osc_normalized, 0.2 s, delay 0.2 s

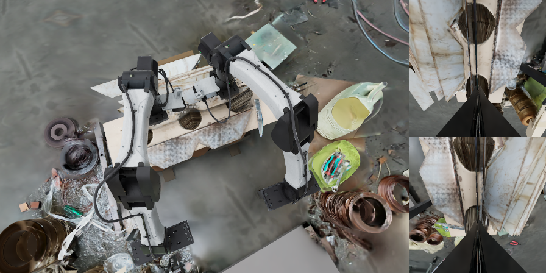R 397 -129 136, 1 0 -100, 100 1 1, 2. L 396 111 137, 1 2 -100, -100 -1 -1, 2. Camera 81 58 892, 25 -9 -96, -36 -93 0

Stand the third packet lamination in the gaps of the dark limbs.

[0.003, -0.003, -0.044, 0.001, 0.005, -0.001, 1.00, 0.004, -0.001, -0.041, 0.000, 0.000, 0.000, 1.00]
